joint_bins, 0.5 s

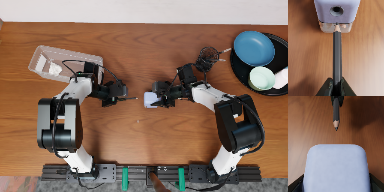R joints 20 110 57 -14 -53 -61, 313 -2 60, -3 83 -55, 100 3 -1, 57. L joints 0 108 60 -43 47 87, 309 130 61, 1 -71 -70, -100 -3 2, 7. Camera 32 43 895, 33 0 -94, 1 -100 1

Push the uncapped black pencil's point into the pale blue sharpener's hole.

128 128 128 128 128 128 43 117 128 128 137 123 113 0
